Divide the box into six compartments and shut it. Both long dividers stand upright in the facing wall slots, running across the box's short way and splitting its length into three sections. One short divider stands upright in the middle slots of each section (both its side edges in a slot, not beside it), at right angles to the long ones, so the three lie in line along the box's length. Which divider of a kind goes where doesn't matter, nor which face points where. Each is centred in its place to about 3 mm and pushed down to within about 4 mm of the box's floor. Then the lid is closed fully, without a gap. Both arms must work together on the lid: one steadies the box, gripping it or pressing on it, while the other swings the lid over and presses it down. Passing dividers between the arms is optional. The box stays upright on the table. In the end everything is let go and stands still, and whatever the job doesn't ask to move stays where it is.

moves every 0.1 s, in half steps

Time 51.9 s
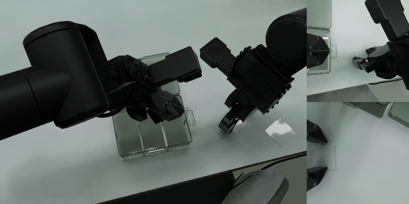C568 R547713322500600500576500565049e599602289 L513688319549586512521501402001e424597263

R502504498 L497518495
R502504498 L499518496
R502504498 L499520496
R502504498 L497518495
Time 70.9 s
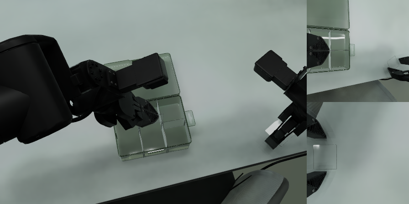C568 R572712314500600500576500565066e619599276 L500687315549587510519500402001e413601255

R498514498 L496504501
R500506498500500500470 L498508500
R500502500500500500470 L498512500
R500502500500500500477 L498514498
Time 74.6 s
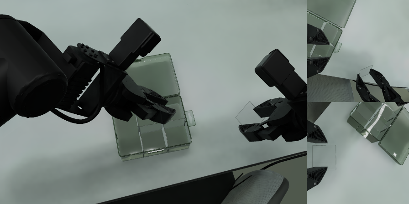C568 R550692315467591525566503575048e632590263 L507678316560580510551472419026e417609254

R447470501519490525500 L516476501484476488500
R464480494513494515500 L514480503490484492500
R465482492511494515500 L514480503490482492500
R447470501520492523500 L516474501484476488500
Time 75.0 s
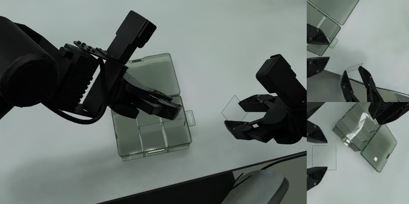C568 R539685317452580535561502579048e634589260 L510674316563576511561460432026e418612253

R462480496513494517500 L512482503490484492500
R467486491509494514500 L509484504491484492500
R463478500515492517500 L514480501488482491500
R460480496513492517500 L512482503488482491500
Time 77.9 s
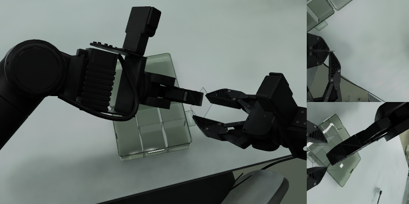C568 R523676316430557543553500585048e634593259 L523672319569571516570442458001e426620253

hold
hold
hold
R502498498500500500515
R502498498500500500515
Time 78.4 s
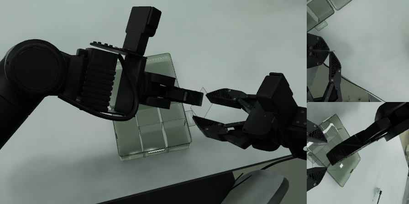C568 R523676316430557543553500585053e634592258 L523672319569571516570442458001e426620253

R512490492500500500516
R521482486500500500509
R529482478499490494500 L480508496509512506500
R529484469500480490496 L461514492518526512500
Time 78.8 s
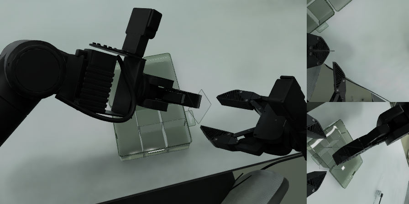C568 R527674312429559538548500588065e636589256 L520673318568572515568445451001e425619253

R510500482501472486472 L449514491521530515500
R490518492499468484473 L451512491521532515500
R478524499499466484464 L451514490519532516500
R478522499499464484476 L451514490519532516500
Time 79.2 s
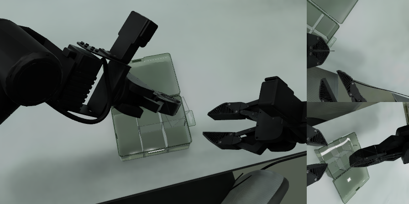C568 R525678308430568520525498597031e634589258 L510676316563577510559461430001e419612253

R478524499499464484485 L451514490521532515500
R478524499499466484494 L449516489521532515500
R478524499499466485500 L450516487521532515500
R478524499499466485500 L451516490521532515500
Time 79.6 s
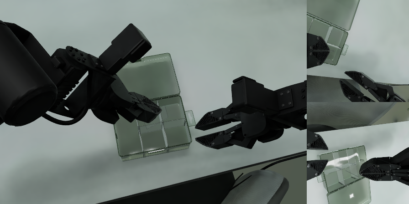C568 R521684306435576501499498600021e629594266 L500679314557581509544479413001e412606251

R478526499499466484500 L452516488519530514500
R477524495499468484500 L455514488517528514500
R484514499500480490500 L471510492512518509500
R493504503500492498500e491514504 L477508495511516506500
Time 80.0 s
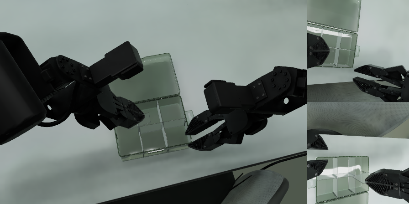C568 R518688304443582489480500598021e622598273 L493682313552585509529492405001e407602249

R501500504e501508496 L477508493511518506500
L475508495509514508500
L481506494507512506500
L488502497505508503500e494504491
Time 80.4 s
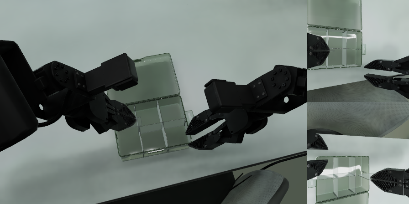C568 R518688305443581488480500598021e622599273 L488683312549587509520499402001e405600248

L494508499e497510493
L502512498
L502514500
L502516500
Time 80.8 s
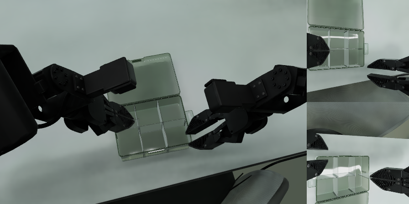C568 R518688305443581489480500598021e622599273 L488685312549587509519499402001e405601247

L502512500
L502506500
hold
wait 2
L498504502
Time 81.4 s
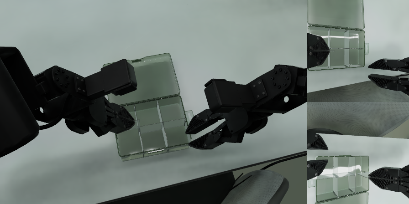C568 R518688305443581489480500598021e622599273 L488686312549587509520499402001e405602247

L495504505
L493506505
L493506505
L496510501
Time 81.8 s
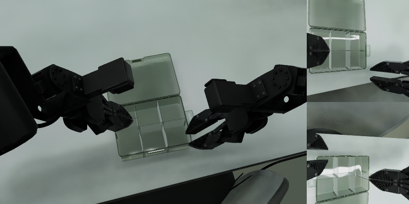C568 R518688305443581489480500598021e622599273 L487687313549587510520500402001e406602247

L498512498
L501514496
L502514498
L502514500
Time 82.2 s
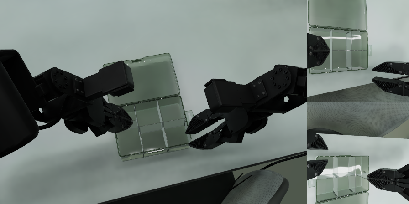C568 R518688305443581489480500598021e622599273 L487690313549587509520499402001e406603247

L504516501
L502510500
L502504500
hold
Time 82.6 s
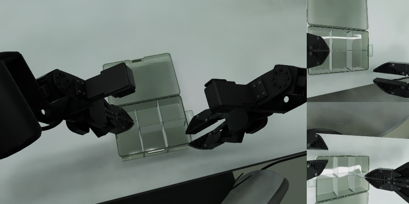C568 R518688305443581489480500598021e622599273 L487691313549587509520499402001e407604247

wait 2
L500510500502500500504
L500518500
L499528496
L498532498
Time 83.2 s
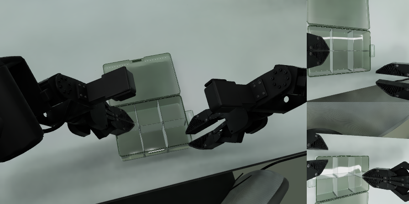C568 R518688305443581489480500598021e622599273 L487694313549587510519500402001e407606247

L498538498
L498540498
L498530498
L500516498
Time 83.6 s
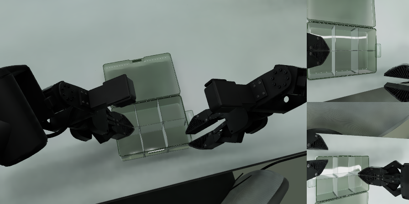C568 R518688305443581489480500598021e622599273 L487701313549587510520500402001e409608247

L500504500498500500514
L500500500500500500511
L500474500500500500511
L500450500500500500505
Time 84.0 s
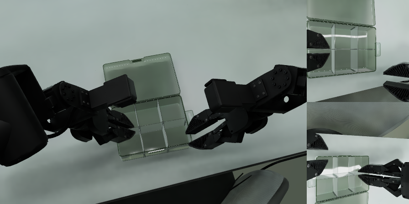C568 R518688305443581489480500598021e622599273 L487699312549587509520499402012e408608247

L497434512497492495518
L496432520494484491516
L491458525491474486540
L489484530487468483540e501522488
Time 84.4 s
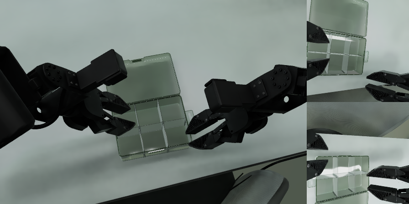C568 R518688305443581489480500598021e622599273 L486689316554583511532492406041e406606246

L486502528483466484540e506532489
L490502527483466484540
L494498529485466483540
L490500528485466483536
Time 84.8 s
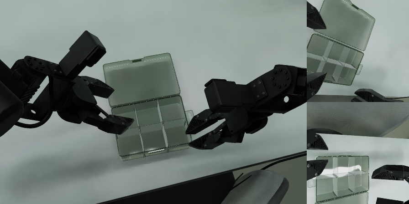C568 R518688305443581489480500598021e622599273 L485689321560578515551476418091e408611244

L488502528485466483522
L490500528485466483511
L490500527483466482500
L490500527483466484500
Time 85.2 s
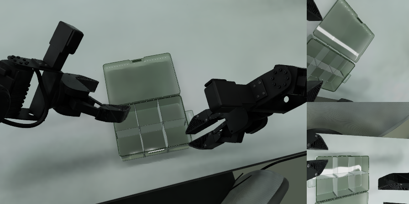C568 R518688305443581489480500598021e622599273 L483689327565573522566461435108e409615243

L490502528485466484500
L490500528485466483500
L488500526483466482500
L488500526483466482500
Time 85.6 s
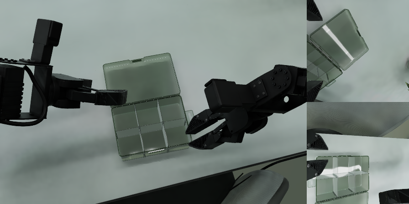C568 R518688305443581489480500598021e622599273 L481689332567568530573446458108e411619242

L490500528485466483500
L490502527485466483500
L490502527485466483500
L490500527483466482500e521530490
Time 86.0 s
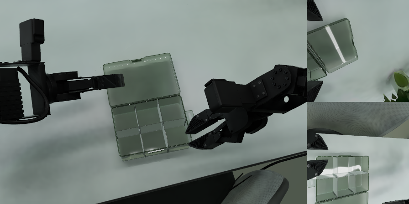C568 R518688305443581489480500598021e622599273 L479689338566564540573434482108e414623240

L492500517490480490500e516522493
L495498513492484490500
L492498517492480490500
L492500517490478488500
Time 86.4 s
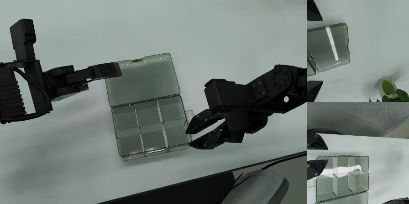C568 R518688305443581489480500598021e622599273 L478689341565561545570428497108e417626239

L496502509495488493500
L496500509495490493500
L495498513493484492500
L493500515492482490500
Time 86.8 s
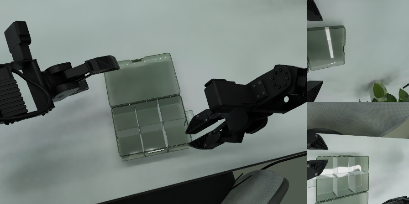C568 R518688305443581489480500598021e622599273 L477690343564560548566425507108e418628238

L497500512492484490500
L496500507497490495500
hold
hold
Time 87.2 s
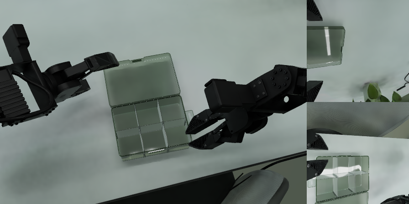C568 R518688305443581489480500598021e622599273 L477690344563559550563423512108e419630237

L498496502
L498496502
hold
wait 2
R480522496
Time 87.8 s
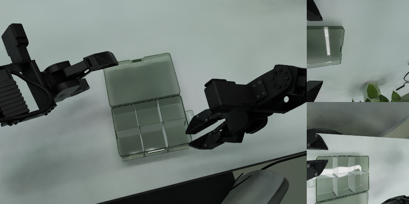C568 R517689305443581489480499598021e622600273 L476690345563559551563423512108e419630237

R463542490500502498500
R468550485
R484544488
R497542497 L510524502
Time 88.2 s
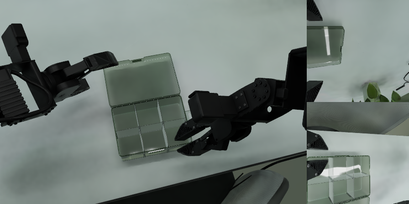C568 R513697304444582490481499598021e617604275 L476690345563559551563423512108e419630237

R497538497 L520548504
R498524498500500500494 L531564500
R498510498500500500494 L531562500
R498502498500500500490 L532536503
